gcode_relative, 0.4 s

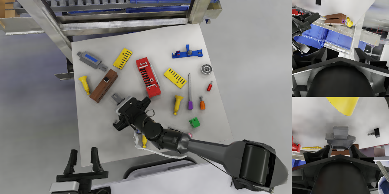R 340 131 39, 67 43 -61, -54 84 0, 45. L 189 276 124, 98 -12 -18, 9 98 -18, 57. Camera 161 84 750, 27 -6 -96, -19 -98 1

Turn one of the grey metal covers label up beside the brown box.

T1 G91 G1 X34.5 Y-41.1 Z25.5 A3.7 B2.3 C-8.7 S0.4
T2 G91 G1 X7.1 Y-11.0 Z3.0 A-8.6 B7.0 C-1.1 S56.8
